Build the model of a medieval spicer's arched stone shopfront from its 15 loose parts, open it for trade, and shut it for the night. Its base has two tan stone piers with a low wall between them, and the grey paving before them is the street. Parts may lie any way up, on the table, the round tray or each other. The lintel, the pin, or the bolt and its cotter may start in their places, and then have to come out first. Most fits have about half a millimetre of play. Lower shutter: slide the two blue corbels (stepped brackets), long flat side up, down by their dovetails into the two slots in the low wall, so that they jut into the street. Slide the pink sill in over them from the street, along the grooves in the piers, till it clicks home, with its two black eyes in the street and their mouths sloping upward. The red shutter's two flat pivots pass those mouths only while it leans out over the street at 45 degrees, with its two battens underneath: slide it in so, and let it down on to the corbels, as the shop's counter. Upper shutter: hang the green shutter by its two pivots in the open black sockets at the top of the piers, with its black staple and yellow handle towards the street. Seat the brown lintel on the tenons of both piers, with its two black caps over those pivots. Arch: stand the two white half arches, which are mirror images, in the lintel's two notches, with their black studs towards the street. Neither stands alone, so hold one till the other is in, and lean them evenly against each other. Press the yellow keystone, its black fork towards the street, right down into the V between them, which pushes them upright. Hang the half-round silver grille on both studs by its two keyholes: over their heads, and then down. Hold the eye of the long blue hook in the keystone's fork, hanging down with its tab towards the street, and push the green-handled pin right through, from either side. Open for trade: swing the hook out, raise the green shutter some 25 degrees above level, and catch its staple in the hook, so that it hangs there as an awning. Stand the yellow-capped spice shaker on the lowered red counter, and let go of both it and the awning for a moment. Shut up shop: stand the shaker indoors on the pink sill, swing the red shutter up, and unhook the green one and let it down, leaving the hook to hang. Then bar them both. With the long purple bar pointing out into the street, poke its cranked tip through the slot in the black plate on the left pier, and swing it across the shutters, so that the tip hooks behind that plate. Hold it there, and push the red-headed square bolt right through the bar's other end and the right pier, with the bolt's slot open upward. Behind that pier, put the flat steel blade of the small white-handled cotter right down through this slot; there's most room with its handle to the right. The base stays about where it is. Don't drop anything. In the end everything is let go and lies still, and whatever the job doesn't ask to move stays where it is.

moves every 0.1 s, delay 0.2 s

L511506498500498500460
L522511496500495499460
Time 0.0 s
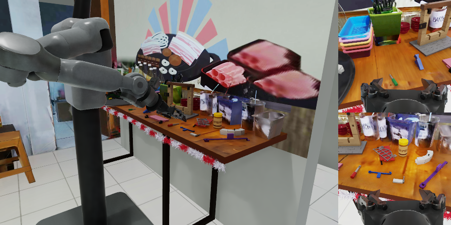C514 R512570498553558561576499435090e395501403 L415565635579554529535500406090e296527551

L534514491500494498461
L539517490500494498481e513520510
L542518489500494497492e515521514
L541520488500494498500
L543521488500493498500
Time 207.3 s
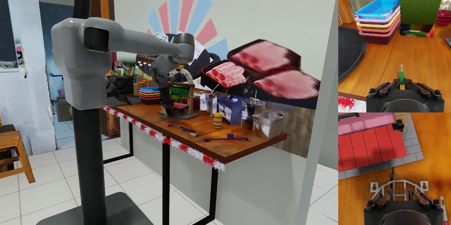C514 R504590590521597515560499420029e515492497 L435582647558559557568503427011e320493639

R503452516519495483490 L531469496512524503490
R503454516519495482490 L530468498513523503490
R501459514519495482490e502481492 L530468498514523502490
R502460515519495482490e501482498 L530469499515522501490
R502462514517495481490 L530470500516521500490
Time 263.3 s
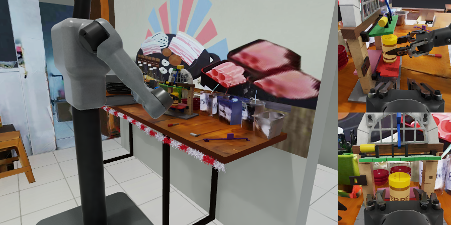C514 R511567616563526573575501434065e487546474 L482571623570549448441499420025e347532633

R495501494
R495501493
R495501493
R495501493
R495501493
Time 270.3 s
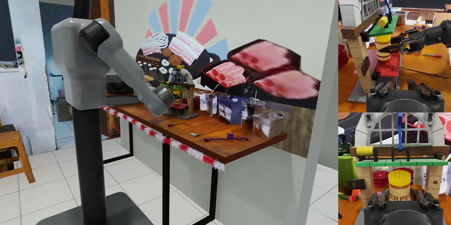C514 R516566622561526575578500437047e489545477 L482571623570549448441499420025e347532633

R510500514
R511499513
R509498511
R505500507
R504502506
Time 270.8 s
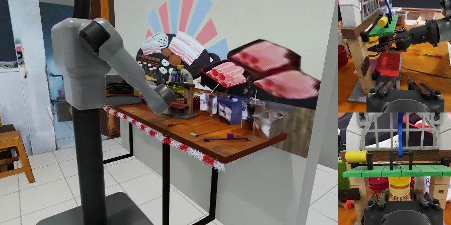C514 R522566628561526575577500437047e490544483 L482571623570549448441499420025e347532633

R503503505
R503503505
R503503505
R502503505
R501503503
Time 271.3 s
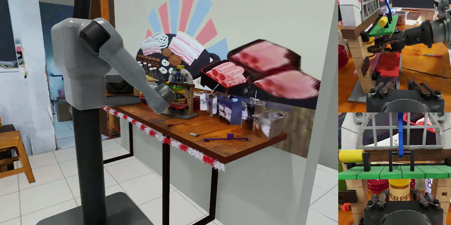C514 R524567631561526575577500437047e490544485 L482571623570549448441499420025e347532633

R500504502
R499503501
R498502501
R497501501
R498501500
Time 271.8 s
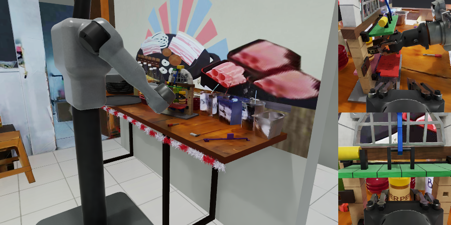C514 R525568631561526575577500436047e489544486 L482571623570549448441499420025e347532633

R498502500
R498502500
R498502500
R498502500
R498502500
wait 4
R499501500
R500502500
R500502500500500500518
R500501500500500500518
R500501500500500500515
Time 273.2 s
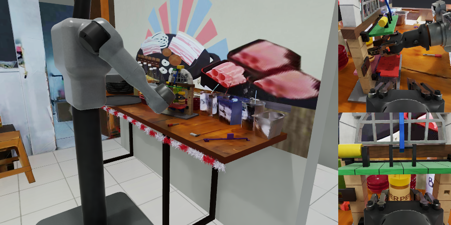C514 R524569631561526575577500437048e489544486 L482571623570549448441499420025e347532633

R500501500500500500505
hold
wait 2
R494501493
R488501487
R483501480
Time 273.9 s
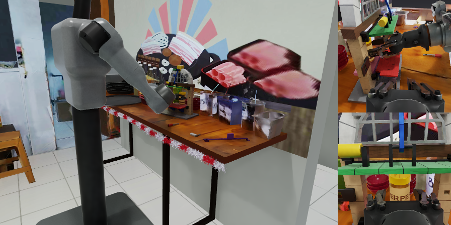C514 R524569631561525575577500437064e489544485 L482571623570549448441499420025e347532633

R481501476
R480501474
R480502475
R480502475
R480501475
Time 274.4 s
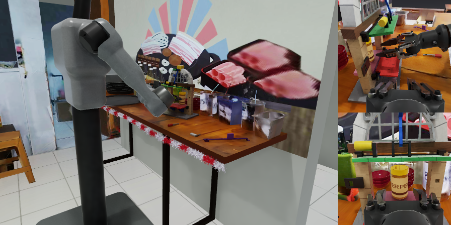C514 R516569621561525575577500437064e488545477 L482571623570549448441499420025e347532633

R480501474
R479502473
R485514477502495499460e504490472
R492526482505489497460e508484467
R503532483503489495460
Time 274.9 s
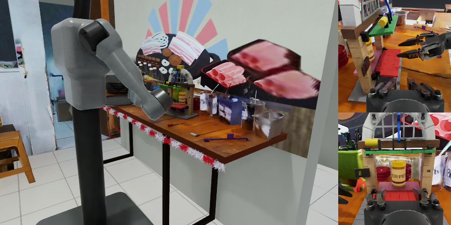C514 R505569610560524576578501438059e486545467 L482571623570549448441499420025e347532633

R507531485502492496472
R506522490502494497484
R505519492501495497494
R503510495500497498500
R503506497
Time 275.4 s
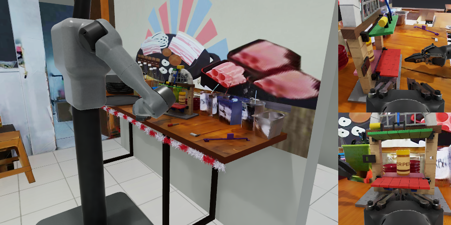C514 R504580605547514587588501452006e488541457 L482571623570549448441499420025e347532633

hold
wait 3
R505500506
R509501513
R509499516
R508498515
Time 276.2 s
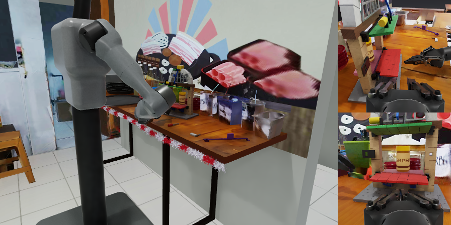C514 R506583606546515588589500454005e489540456 L482571623570549448441499420025e347532633

R505499511
R504498507
R503488504
R503478502
R505471505
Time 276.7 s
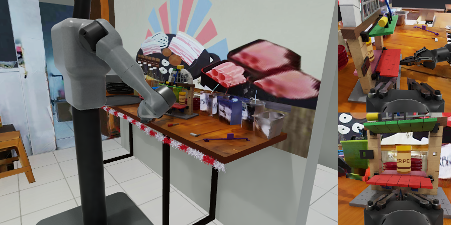C514 R508583611546515588589500454005e490541461 L482571623570549448441499420025e347532633

R508472507
R511473511
R513476513
R515480517
R515483519
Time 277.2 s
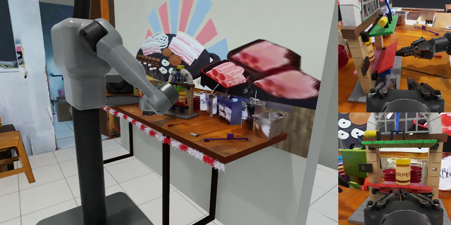C514 R511573614546515587588500453005e492539462 L482571623570549448441499420025e347532633

R513489514
R508493509
R506497507
R506497507
R501496498
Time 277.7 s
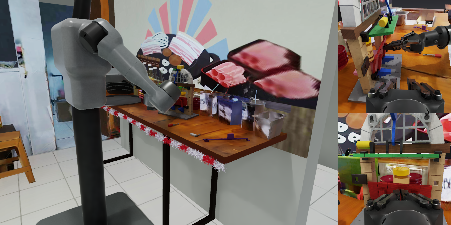C514 R516568620546514588589500454005e494538465 L482571623570549448441499420025e347532633

R496496491
R494497488
R496499492
R496499493
R496499493
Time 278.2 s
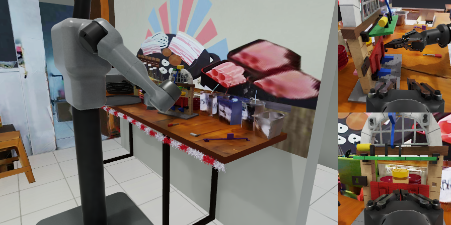C514 R516567618546514588588500453005e494537464 L482571623570549448441499420025e347532633

R496499493e503496497
R497499494e503496497
R497498495
R497498494
R497499495
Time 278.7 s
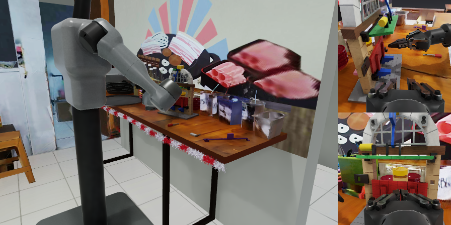C514 R514567615546514588588500453005e495536462 L482571623570549448441499420025e347532633

R498500497
hold
hold
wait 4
R495494496504500507523 L496492496506499495500
R490488492507499514523 L492484491513498491500
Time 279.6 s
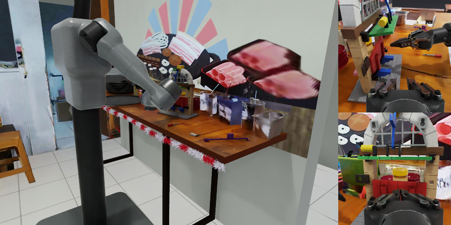C514 R513566614546514588588500453005e495535460 L482571623570549448441499420025e346532633

R488482490509498519517 L490476487519498488500
R489478489510498522505 L493471485522499486500
R491477489509498522500 L496470486523499487500
R493478490508498522500 L500470488523498488500
R496479492508499520500 L506469491524497490500
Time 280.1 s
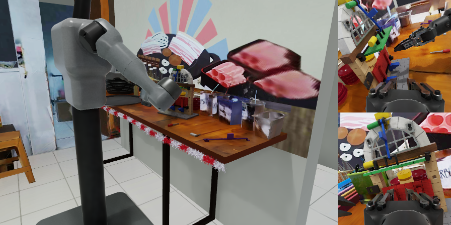C514 R507560610539516591585533458027e494533453 L480562621581548467448533422025e334527632

R497480493507499519500 L509470494524497491500
R497481495506499519500 L515470497525497492500e507506500
R499480496506499518500 L519471500525497493500e516511501
R500480497506499518500 L521473500520497494500
R501481497506499519500e503489491 L519478502517497496500
